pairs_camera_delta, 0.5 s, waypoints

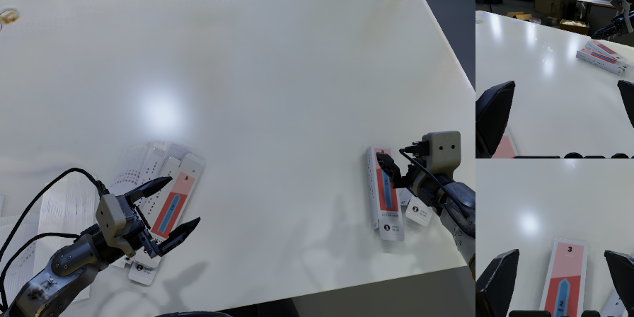R 307 -6 610, -13 -49 86, 99 -7 11, 70. L -92 67 502, 81 -50 31, 59 69 -42, 81. Camera 653, 0 -41 -91

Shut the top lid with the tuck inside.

done
